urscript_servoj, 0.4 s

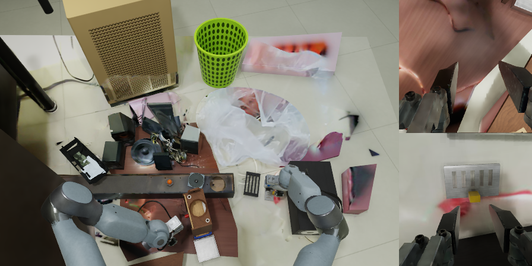R joints 7 57 -98 44 35 -7 -38, 541 -382 49, 9 -1 -100, 99 -10 9, 34. L joints -23 -54 114 -114 -104 21 -34, 291 140 137, 13 -8 -99, -77 -63 -5, 43. Camera 74 -16 1528, 48 3 -88, 2 -100 -2
servoj([0.1171, 0.9950, -1.7076, 0.7613, 0.6088, -0.1271, -0.6603]) # right
rq_move(169) # right
servoj([-0.4033, -0.9493, 1.9875, -1.9920, -1.8097, 0.3720, -0.6004]) # left
rq_move(146) # left

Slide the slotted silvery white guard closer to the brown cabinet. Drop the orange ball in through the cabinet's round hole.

rq_move(170) # right
servoj([-0.4724, -0.9518, 1.9762, -1.8933, -1.9114, 0.3974, -0.5341]) # left
rq_move(145) # left
